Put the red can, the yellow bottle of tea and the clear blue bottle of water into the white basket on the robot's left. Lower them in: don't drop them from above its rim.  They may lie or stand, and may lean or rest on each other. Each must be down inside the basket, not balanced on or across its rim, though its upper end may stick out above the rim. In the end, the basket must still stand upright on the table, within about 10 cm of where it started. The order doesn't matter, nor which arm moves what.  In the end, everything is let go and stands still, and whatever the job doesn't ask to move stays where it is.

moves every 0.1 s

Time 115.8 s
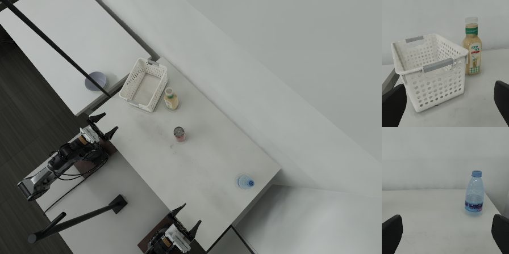C575 R504723211573507568568504427089 L399725317573512568567510426088

R503495500497502503500 L504489501498501502500
R507490500494503506500 L508477502495502504500
R515479501488506511500 L518457506492503507500
R522465502486508513500 L528438510490504507500
R530462504484508515500 L540434518489505508500
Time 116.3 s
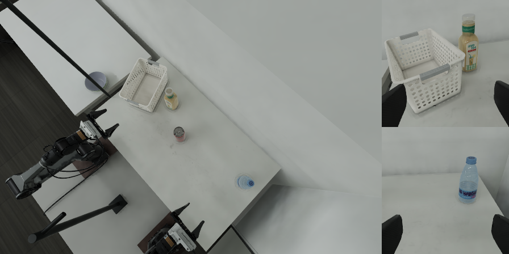C575 R508720211574528561563503422089 L405714320572527564564510424088

R534465507483508517500 L548438522488505508500
R540471509483508518500 L556449526487505509500
R544476511484507519500 L560457528487504509500
R544483510486506518500 L564468530488504508500
R541487508488505517500 L565476531489504508500
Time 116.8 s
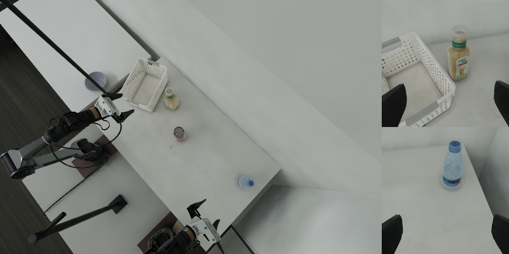C575 R525714215566561543554500416089 L429701333568553551558505419088

R533491506491503513500 L566486530490504508500
R525492504494502509500 L567490527491504507500
R517492502496502505500 L559494521492503505500
R512490501498501503500 L549496516493503504500
R507489500 L535492510496502502500
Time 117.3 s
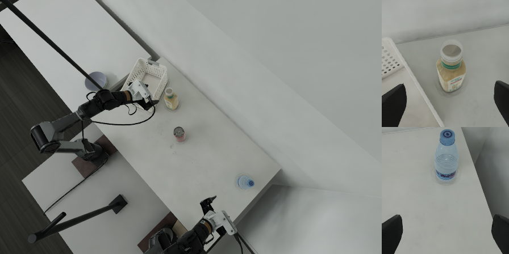C575 R534716217558574534551500414089 L454708346560570539554501416088

R503488499 L525487505498502500500
R500488499 L516481500
R500487499 L511477498500501496500
R500487499 L505473495501501495500
R500487499 L501470493501500495500
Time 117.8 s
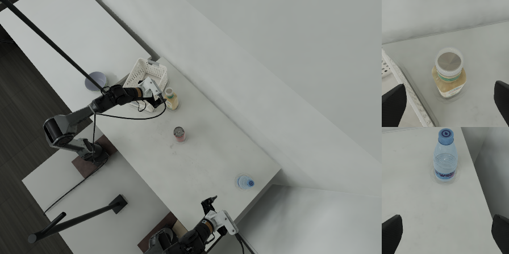C575 R535716217557575534551500414089 L461713350557574536553501415088

R500487499 L499469491502500494500
R500487499 L499468491502500494500
R500490499 L498468492502500494500
R499493499 L497468493502500494500
R499495499 L497468493502501494500
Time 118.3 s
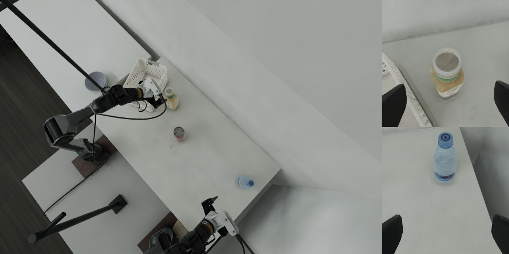C575 R535714217558574534551499414089 L462713349557574536553500415088

R499496499 L497468493502501494500
R499496499 L497468493503500494500
R499495499 L497468493503500494500
R499496499 L497468494503500494500
R499496499 L497468494503500494500
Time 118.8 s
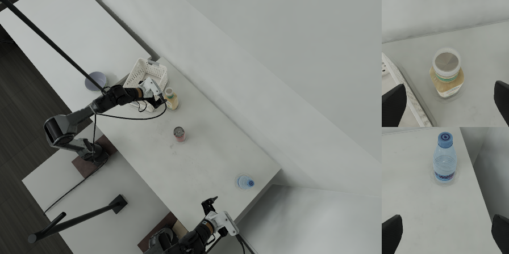C575 R535714217558574534551499414089 L462713349557574536553500415088

R499495500 L497468493503500494500
R499496500 L497468493502500494500
R499496500 L497468493502500494500
R499496500 L497468493503501494500
R499496500 L497468493503501494500
R499496500 L497468493503501494500
R499496500 L497468493502500494500
R499497500 L497468493502500494500
L497472494502500495500
L497475494502500495500
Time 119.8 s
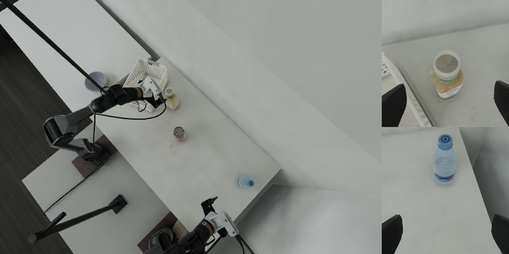C575 R535713217558574534551499414089 L462711349557573536553500415088

L497475494502500495500
L497475494502500495500
L497475494502500495500
L497476494502500495500
L497476494502501495500
L498480495501500496500
L499484496
L499485496
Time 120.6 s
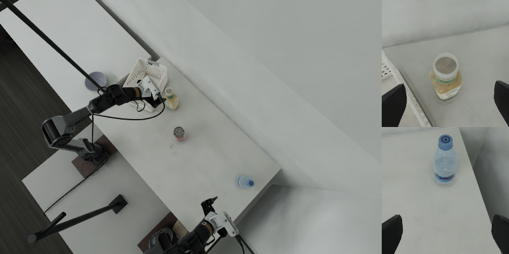C575 R534713217558574535552499414089 L461709348559572537553500415088

L499486496
L499486497
L499486497
L499486496
L499486497
L499486497
L499486496
L498486496
L498487497
L499487497
L504496501
L510505505
L517514510501500497492
L520521513502500497492
L521522514502500497492
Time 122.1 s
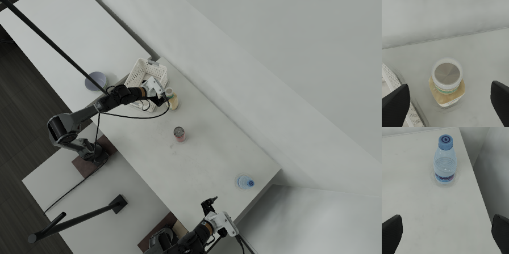C575 R534713217558574535552499414089 L466716352559572537554500416080

L520520513502500496495
L517513510502500496500
L514507508502500496500
L510500505502500496500
L508495503502500496500
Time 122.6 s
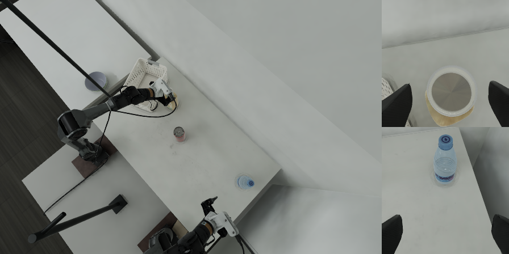C575 R534713217558574535552499414089 L472727356559572537554499416077

L505489501502500496460
L503486499502501496460
L502484498502501496460
L502484499502501496460
L501484499502500496460
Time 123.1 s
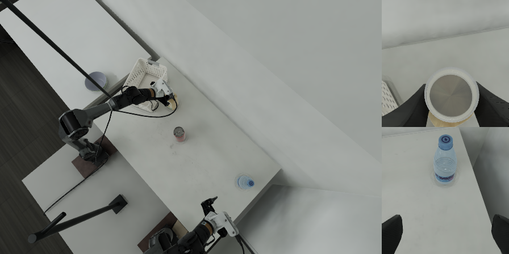C575 R534713217558574535552499414089 L472728357559571537553499415041

L501484499502500496460
L501484499502500496460
L504462502505500492490
L507439504508499488490
L506410504509499486490
L505381504511499483490
L502363503513500481490
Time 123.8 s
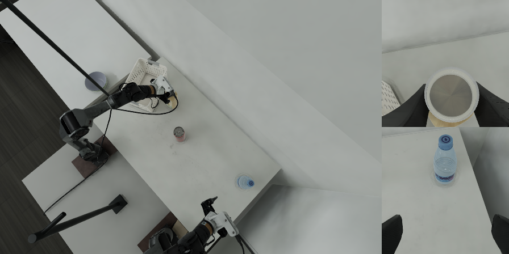C575 R534713217558574535552499414089 L474718357559572537553499415040

L498356501513499480490
L485362505513499482490
L473371511512499484490
L458393527511492487490
L448412537510486488490
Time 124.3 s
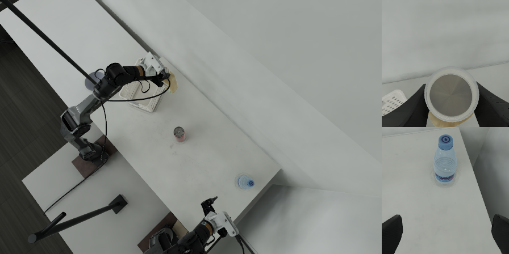C575 R534713217558574535552499414089 L469685365563564543557500418040

L441431545509481489490
L438443549509478489490
L443461547510481490490
L450475543511484490490
L469495530511490491490
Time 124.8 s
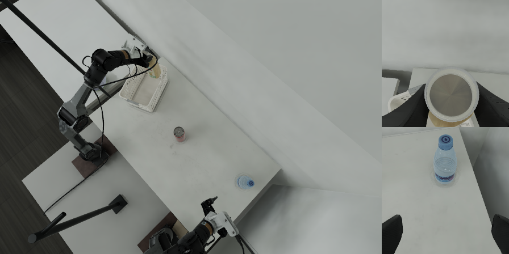C575 R534713217558574535552499414089 L447690386548567556576500435040

L486507518511495491490
L498508508512499491490
L505504505513500490490
L506489504514500489490
L506475505515500488490
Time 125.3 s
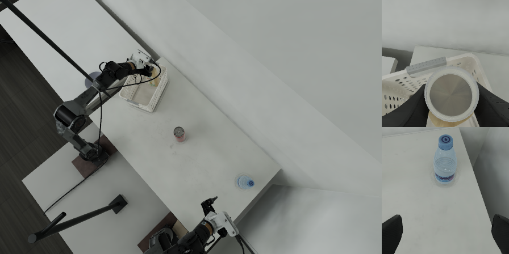C575 R534713217558574535552499414089 L444717389543572554579499438040

L507467505516501488490
L507466506515501488490
L506472504512501490490
L504478502509500493490
L502485499505500496490
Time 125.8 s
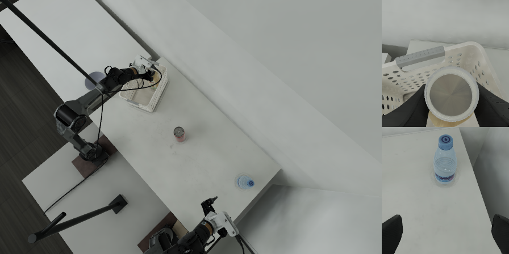C575 R534713217558574535552499414089 L444727389545571555578499437040

L500492496502500499490
L499490497502500499520
L500488497502500498520
L500488497502500498516
L500486498502500498500
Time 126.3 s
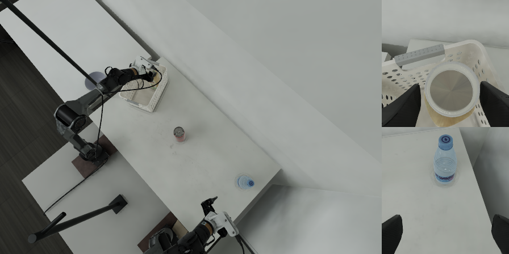C575 R534713217558574535552499414089 L444727388545571554578499437059

L500486498503500498500
L500486498503500498500
L500486498503500498500
L496477493502500497516
L492469487502500497516
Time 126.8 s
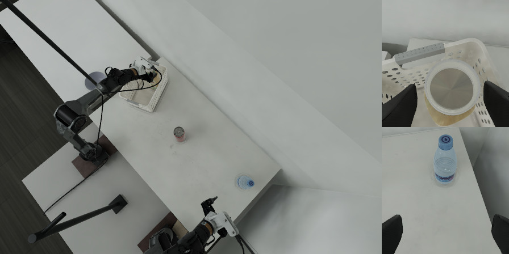C575 R534713217558574535552499414089 L444727388544571554578499437070

L485457478502500498522
L479448471502500498515
L479451472502500498507
L481458476
L487473485
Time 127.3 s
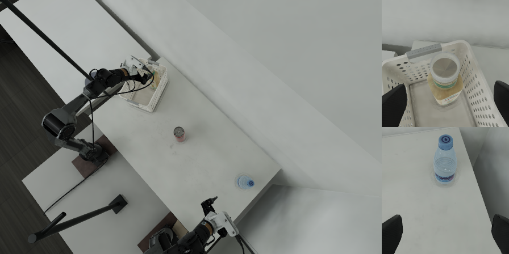C575 R534713217558574535552499414089 L439712379546570555577499436088

L492484491
L494490495
L495491497
L496490497
L496489497
L496489497
L496489497
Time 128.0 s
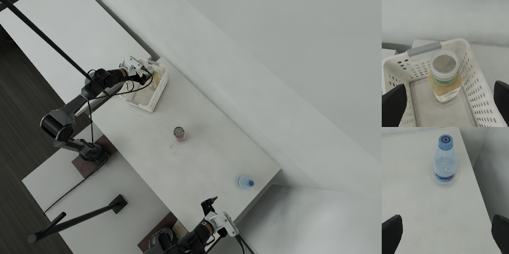C575 R534713217558574535552499414089 L438712378546570554577499436088

L496489497
L497491498
L498494499
L498498500
hold
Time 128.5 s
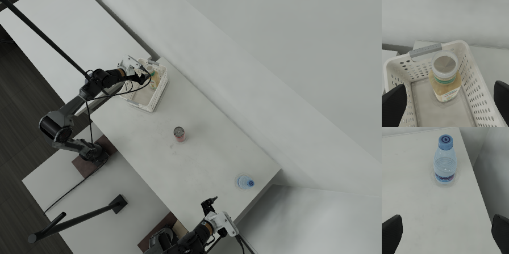C575 R534713217558574535552499414089 L437710377546569555577499437088

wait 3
R509499506 L505501488499504501500
R517497513 L511503476499508502500
R532496524500499500500 L521506456497514504500
R544496532 L530509440496520505500
R553501536499498499500 L535511429496523506500
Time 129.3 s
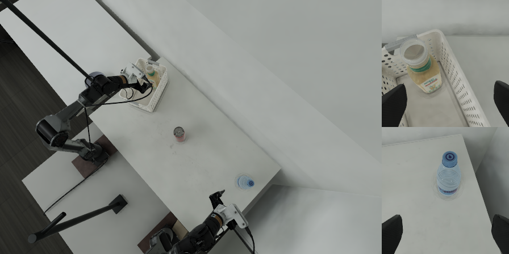C575 R542711224557574535552501415089 L441710367550572548570500428088

R555506538 L535512425496524506500
R548512532 L536513424495524506500
R540514527 L535514425495525507500
R528511517 L535515424494525507500
R520506511500500497500 L534516424494525507500
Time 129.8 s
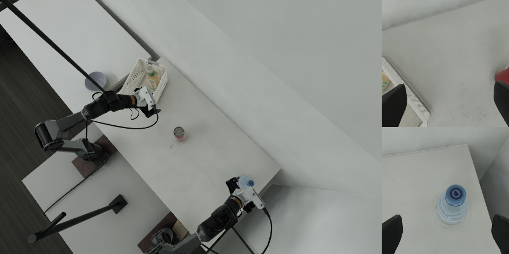C575 R561720238555576535553501415089 L457714334557578524538500408088

R511499505501499496500 L537520426496520506500
R505493501501499496500 L540524430497516504500
R502490499501500496500 L541528441498511503500
R501491499501500497500 L540528453499508501500
R501490499501500497500 L532523468499506500500
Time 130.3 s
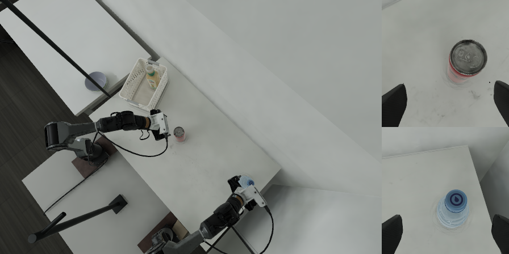C575 R563721239555576535553501415089 L472723309557582510518499402088

R501491499501500497500 L525517479500504500500
R501491499501499497500 L516509489
R501491499500499497500 L510503494
R501491499501500497500 L506501497
R501491498501500497500 L505500498
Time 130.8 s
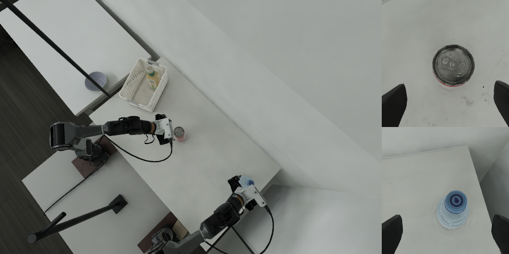C575 R563721239555576535553501415089 L476726305557582509516499401088

R500491498501500497500 L505500498
R500491498501500497500 L505500498
R500491498501500497500 L505500498
R500491498501500497500 L504501498
R500491498501500497500 L504501498
R500492498 L503501498
R500494498 L503501498
R500497498 L503500498
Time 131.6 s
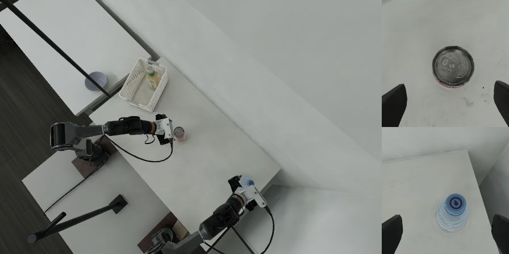C575 R563719239556574536553501415089 L476726305557582509516499401088

R500499498 L503501498
R500499498 L503501498
R500499498 L503501498
R500499498 L503500498
R500499498 L503500498
R500499498 L502500499
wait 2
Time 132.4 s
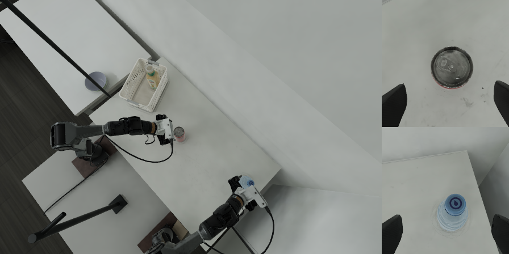C575 R563719239557574536553501415089 L476726305557582509516499401088

hold
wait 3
R507510502499500500492 L507509500
R513519504499500500492 L513518501
R520530506499501500487 L518525501
R523537507499501500491 L520528502499500499500
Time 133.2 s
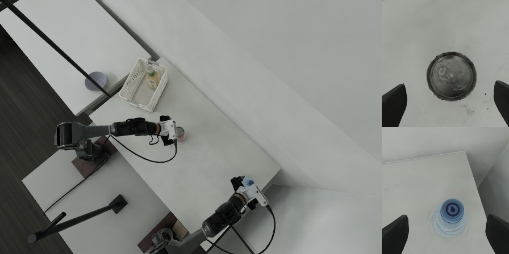C575 R568724240558574535552500415075 L481733305556582509516499401088

R520533507499501501491 L518523502
R517526506500501500494 L515517501
R512518504500500500495 L510510500
R510511504 L508505500
R506506503500500500460 L504500499500501498460
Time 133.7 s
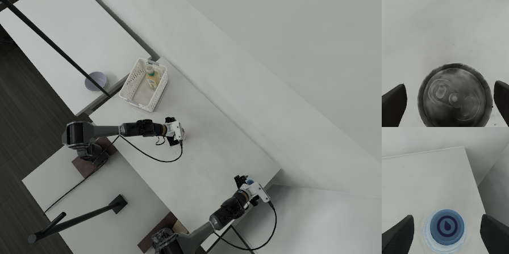C575 R573734241558574534552498414058 L486741306557582508516499401081

R503502503501500500460 L502498499500501499460
R502499503501500500460 L501496498500501499460
R502498502501500500468 L499497499500501499460
R501498502501500500470 L499497499500500499460
R501498502501500500470 L499497499500500499460
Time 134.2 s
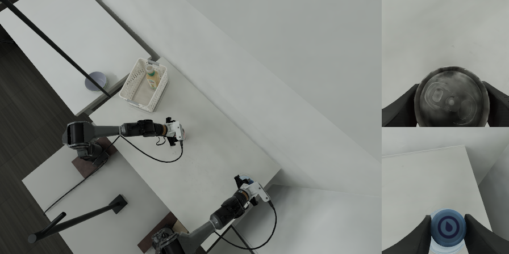C575 R573735242557575534552498415031 L486741306557582508515499401057

R502497502501501500470 L499497499
R504481504503501497490 L503480500500500496490
R507466506504501495490 L506463501501500494490
R499446511505500493490 L501439509501499492490
R492427518507499491490 L496416517502498490490
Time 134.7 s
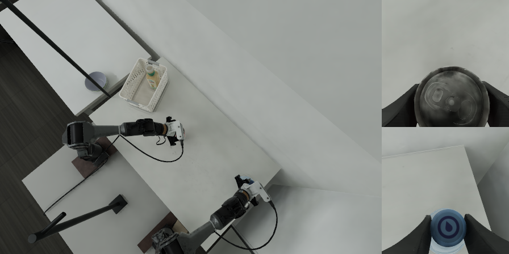C575 R573731242557575533551499414031 L487736306557582508515499401057

R471431530507497491490 L485405528502494490490
R453443540507496493490 L475403536502491491490
R441462544505490495490 L467412541502490492490
R436477545504484497490 L462420545502489494490
R436484543503480497490 L456432551502488495490
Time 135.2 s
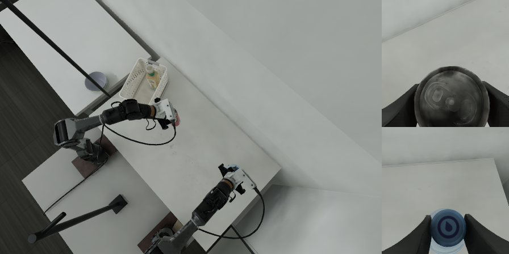C575 R552719257554572542562499422030 L478706323559579517528499404057

R437485542503478497490 L452440555502486495490
R436483544504477496490 L449454558502482495490
R435481545505477496490 L447465560502479495490
R434481546506476497490 L446474562502477495490
R434481546506476497490 L445479564502475496490
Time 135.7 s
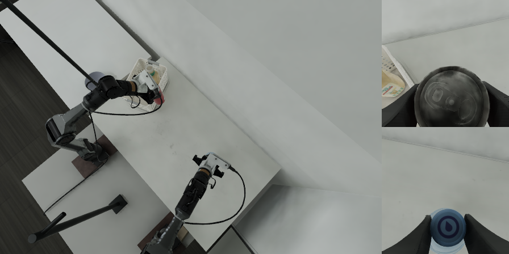C575 R524719273538573556584499446030 L457696348553578533554499416057

R434480546506476497490 L444482565502474496490
R433480546507477497490 L443484564503474496490
R434478547507477498490 L445491562504477496490
R434478548507477499490 L448499561504479496490
R433478547507477499490 L464525547504487497490
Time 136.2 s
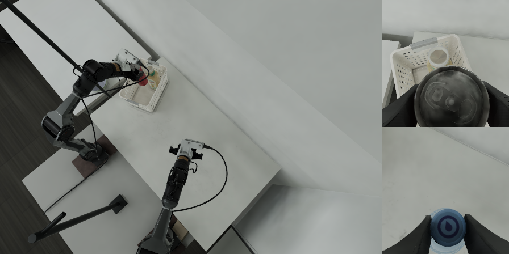C575 R496719289518573566597498476030 L434697373539578549579499438057

R431478546507477499490 L479548533503493498490
R432482544507482500490 L493561518502498498490
R433485543507487501490 L501561510503500497490
R451497533507493502490 L503546508504500496490
R471506523507498501490 L503533508505500496490
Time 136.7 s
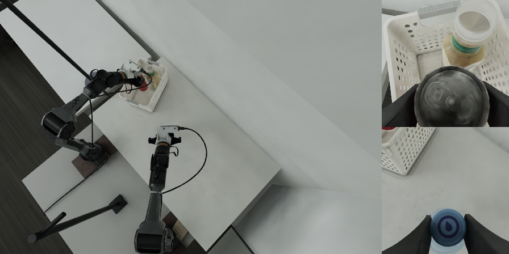C575 R471723303502573568600499498030 L429727378535581547581499442057

R489509515508500500490 L503522507506500496490
R497509511508501500490 L503517507506500496490
R498507508506500500490 L502516504504500497490
R497505506505500501490 L501516502502500498490
R497503503502500501490 L499513498499500500490
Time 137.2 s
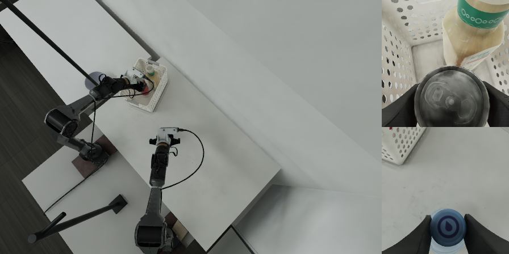C575 R470735304503574567600498497030 L429739378535581547581499442057

R496503500500500501490 L498510496498500501490
R496501500500499501522 L498506496498500501521
R496500500500500501522 L498506496498500501521
R496500500500500501517 L498506496498500501517
R496500500 L498505496
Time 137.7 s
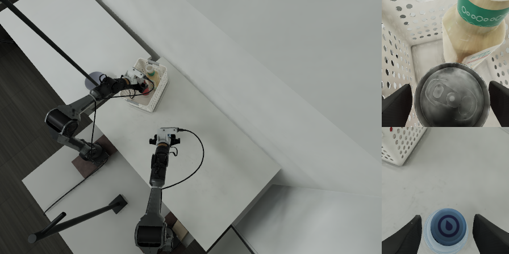C575 R470735304503574567600499497050 L429740378535581547581499441077

R496500500 L498505496
R496501500 L498505496
R496501500 L498505496
R496490492499499501513 L495495492498500501506
R496479484499499501513 L491485487498500501506
R500463469499500501528 L486469480499500501508
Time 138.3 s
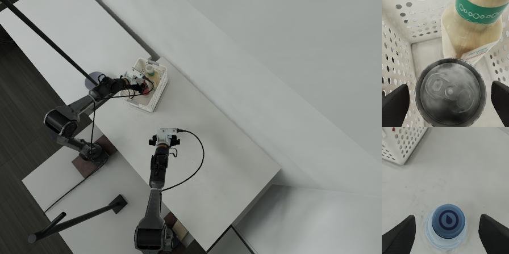C575 R470731301503574567600499498069 L428738376535581547581499441084

R505451457499500501522 L483456476499500500506
R528463449500506501513 L483457478
R547480445500512501500 L485463481
R562497445501517501500 L490479488
R566504447501519501500 L493491494
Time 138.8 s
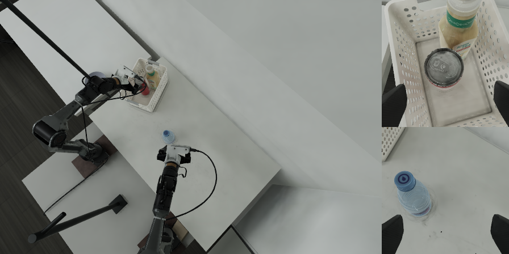C575 R484719282511572568599498486087 L424723369536581547580499440088

R566504451503519501500 L495498499
R563503455504519501500 L495500500
R550502465503515501500 L496500500
R538502474503512501500 L496500500
R520503487502506501500 L496500500
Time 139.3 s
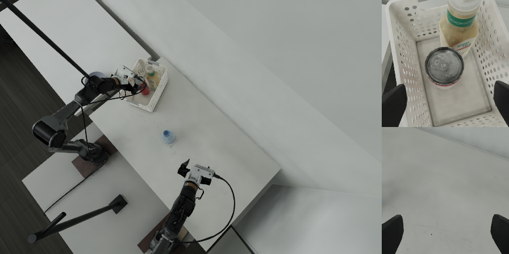C575 R511718263530569566592498461087 L424723369536581546580499440088

R508504496501503502500 L496500500
R501504502 L496500500
R499505503 L496500500
R499505503 L497500500
R499505503
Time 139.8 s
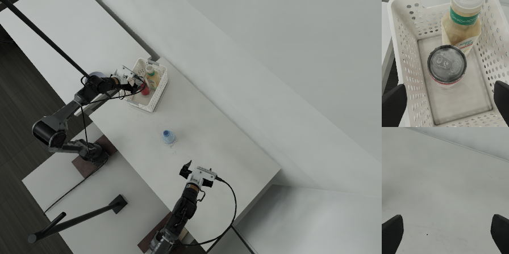C575 R512718262531568566591498459087 L423723369535582546581499441088

R499505503
R499505503
R500505503
R500504503
R500505503
R500505503
R500504503
R500504503 L505498489501504500500
